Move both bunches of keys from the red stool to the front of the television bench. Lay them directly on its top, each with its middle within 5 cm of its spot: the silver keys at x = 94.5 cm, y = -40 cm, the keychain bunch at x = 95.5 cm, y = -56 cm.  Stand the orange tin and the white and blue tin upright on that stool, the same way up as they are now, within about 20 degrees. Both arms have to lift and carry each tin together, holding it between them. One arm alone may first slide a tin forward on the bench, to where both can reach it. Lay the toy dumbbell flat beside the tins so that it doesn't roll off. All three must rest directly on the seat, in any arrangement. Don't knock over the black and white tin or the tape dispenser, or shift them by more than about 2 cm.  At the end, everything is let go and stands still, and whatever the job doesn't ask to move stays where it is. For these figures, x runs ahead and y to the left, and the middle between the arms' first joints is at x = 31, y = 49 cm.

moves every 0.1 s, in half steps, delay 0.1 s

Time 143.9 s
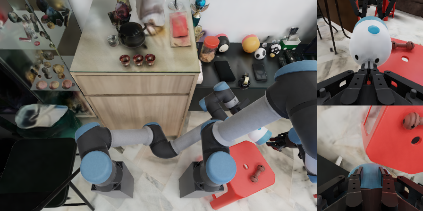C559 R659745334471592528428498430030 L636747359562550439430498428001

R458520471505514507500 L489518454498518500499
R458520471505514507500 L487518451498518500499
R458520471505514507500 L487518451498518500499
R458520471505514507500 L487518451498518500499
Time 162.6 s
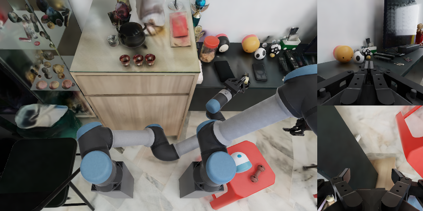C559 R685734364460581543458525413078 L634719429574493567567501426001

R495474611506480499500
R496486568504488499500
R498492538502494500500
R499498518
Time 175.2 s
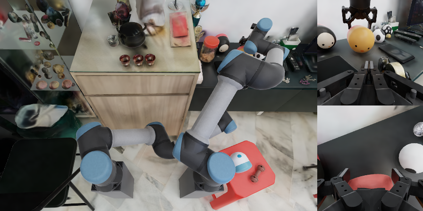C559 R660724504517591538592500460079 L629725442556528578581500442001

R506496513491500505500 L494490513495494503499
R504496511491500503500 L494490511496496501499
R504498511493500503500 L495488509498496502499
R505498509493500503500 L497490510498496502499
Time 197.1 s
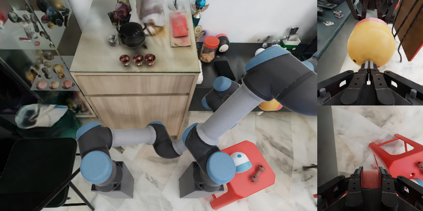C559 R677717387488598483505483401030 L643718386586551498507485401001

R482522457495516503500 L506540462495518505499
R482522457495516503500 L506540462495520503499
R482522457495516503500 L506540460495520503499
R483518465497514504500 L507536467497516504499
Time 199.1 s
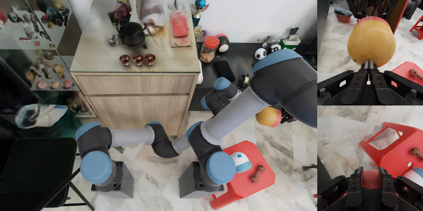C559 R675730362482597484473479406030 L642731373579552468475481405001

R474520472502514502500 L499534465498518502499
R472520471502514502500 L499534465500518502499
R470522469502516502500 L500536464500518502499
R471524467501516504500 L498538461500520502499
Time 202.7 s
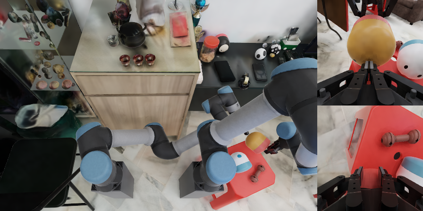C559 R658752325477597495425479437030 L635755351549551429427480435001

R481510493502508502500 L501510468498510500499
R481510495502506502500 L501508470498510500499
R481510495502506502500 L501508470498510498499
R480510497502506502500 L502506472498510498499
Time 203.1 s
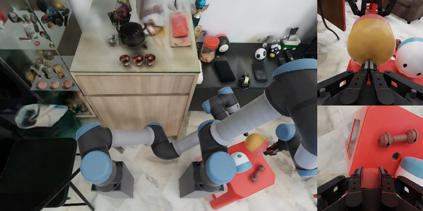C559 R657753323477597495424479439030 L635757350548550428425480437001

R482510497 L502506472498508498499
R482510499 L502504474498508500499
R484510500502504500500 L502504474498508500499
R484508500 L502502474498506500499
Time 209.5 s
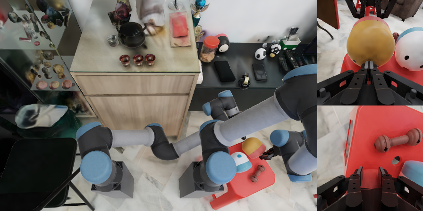C559 R654762319476597497420479444030 L634764347543549424421480442001

R502502490502500500540 L490508498
R506496485502500502540 L487502506
R511490479500500500532 L482498513
R513480480500500500518 L481486517
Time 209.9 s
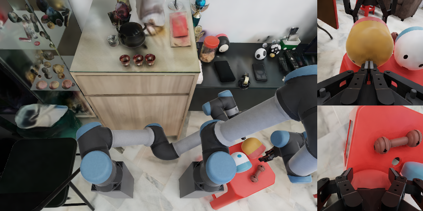C559 R654762318476597498420479443069 L633764347542549424421480443001

R513470480500500500515 L483476518
R513460482500500500510 L483466516
R513456482 L486458514
R510462485 L490462511
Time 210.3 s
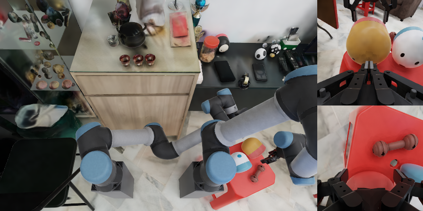C559 R656758315476597498420479444085 L631762350542549424421479443001

R508472489 L493472507
R505482493 L495480503
R503488496 L498488502
R502492498 L498492502
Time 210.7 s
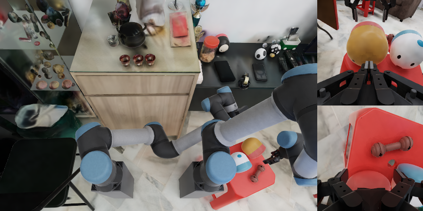C559 R657756314475597498420479444085 L630759350542549424421479443001

R502494498 L498494500
L498494500
L498496500
hold
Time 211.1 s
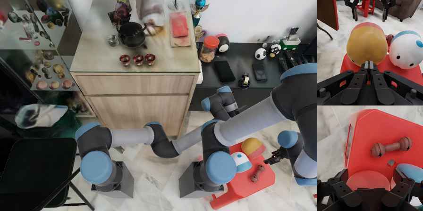C559 R657755314476597498420479443085 L630758351542549424420480443001

hold
hold
hold
hold
R502490498 L497492504500500500540
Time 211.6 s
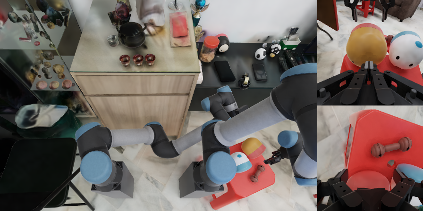C559 R657755314476597498420479443085 L630758351542549424420480443001

R503480494 L497480506500500500540
R505468491 L495470509500500500540
R505466491 L495464509500500500540
R508460489 L495460509500500500540
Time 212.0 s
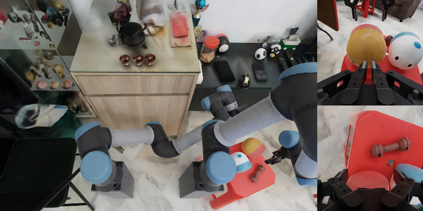C559 R657753314476597498420479443085 L630756351542549424420480443017

R507458491 L495456509500500500540
R507454491 L493454509500500500540
R505452491 L493450509500500500540
R505450491 L493450509500500500540
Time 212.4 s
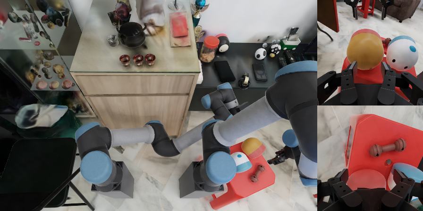C559 R658748313476597498420479443085 L629751352542549424420479443051

R505460493 L495458507500500500528
R503472494 L497470506500500500513
R503484496 L499482504
R500490498 L500490502
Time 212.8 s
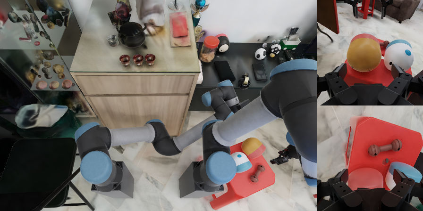C559 R659743312476597498420479443085 L628747353542549424421479443084

R500496498 L500494502
L500496502
hold
hold
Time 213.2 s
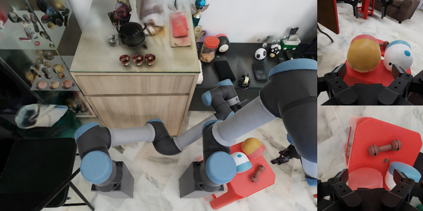C559 R659743311476597498420479443085 L628746353542549424421479443085

hold
hold
hold
hold
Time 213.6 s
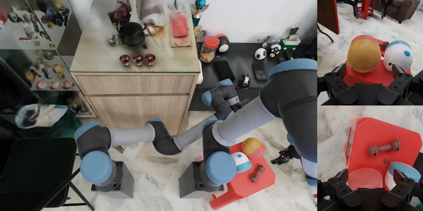C559 R659742311476597498420479443085 L628745353542549424420479443085

hold
hold
hold
hold
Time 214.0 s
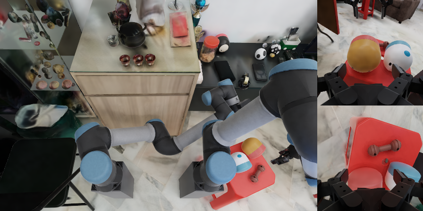C559 R659742311476597498420479443085 L628745353542549424420479443085

hold
hold
hold
hold
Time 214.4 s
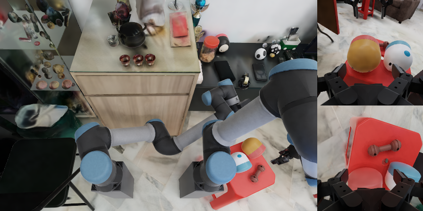C559 R659742311476597498420479443085 L628745353542549424420479443085

done
